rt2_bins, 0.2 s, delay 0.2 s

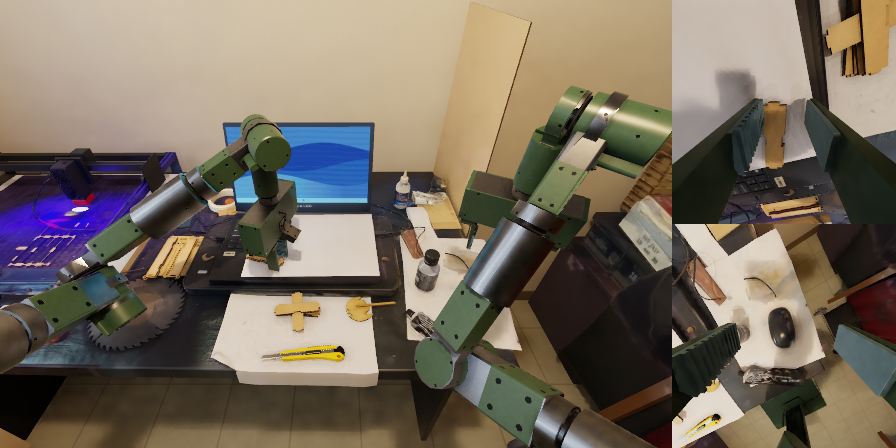R 545 -290 156, 23 -14 -96, -51 -86 0, 86. L 616 123 63, -1 0 -100, -96 29 1, 36. Base. Head 0 40. Camera 137 -1 559, 77 0 -64, -1 -100 0

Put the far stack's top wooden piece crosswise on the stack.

0 128 128 128 128 128 128 0 129 129 128 128 128 128 147 128 128 128 128 128
